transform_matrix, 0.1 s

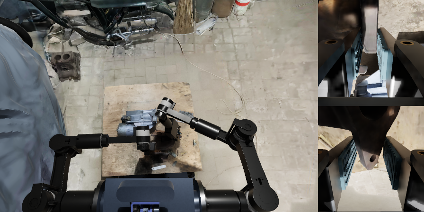R 357 -158 95, -9 -34 -94, 98 -22 -1, 29. L 293 34 141, 21 -1 -98, 9 100 1, 15. Camera 68 -48 1346, 37 1 -93, -1 -100 -2
right matrix: 0.205 0.975 -0.086 0.357 0.914 -0.222 -0.340 -0.158 -0.351 -0.009 -0.936 0.095; gripper: 0.029
left matrix: -0.973 0.086 0.214 0.293 0.087 0.996 -0.006 0.034 -0.214 0.012 -0.977 0.141; gripper: 0.015

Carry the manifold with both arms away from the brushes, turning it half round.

right matrix: 0.267 0.957 -0.115 0.343 0.895 -0.291 -0.338 -0.156 -0.356 -0.013 -0.934 0.099; gripper: 0.000
left matrix: -0.967 0.149 0.206 0.294 0.147 0.989 -0.024 0.041 -0.207 0.007 -0.978 0.144; gripper: 0.000
